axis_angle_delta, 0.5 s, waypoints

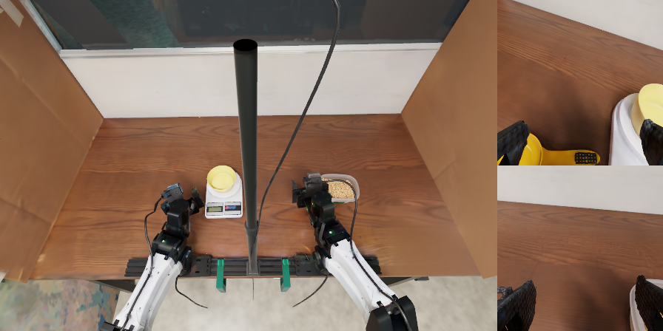R 266 -198 158, 95 10 -30, 11 -99 3, 80. L 235 257 130, 91 16 -38, 25 -95 20, 92. Camera -193 4 959, 56 1 -83, 0 -100 -1

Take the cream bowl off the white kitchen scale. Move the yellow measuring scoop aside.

right position: 3.6 7.8 -0.3; rotation: 0.02 0.74 0.67 15.8; gripper: 7.0
left position: -0.5 1.8 -0.8; rotation: -0.38 0.47 0.80 22.7
